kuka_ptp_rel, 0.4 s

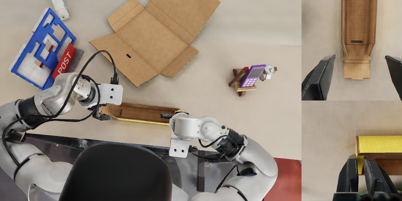R joints -49 -49 49 -28 -42 -28 86, 235 -79 29, 34 3 -94, -8 100 0, 9. L joints -53 73 -42 -34 -26 59 -63, 224 128 65, 3 -39 -92, -100 -9 1, 63. Camera 83 -21 684, 29 6 -96, 19 -98 0

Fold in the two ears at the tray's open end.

R: GRIP(0.0)
L: PTP_REL {A1 4.96, A2 -2.57, A3 -2.96, A4 3.43, A5 3.90, A6 -4.84, A7 3.74}
L: GRIP(63.7)
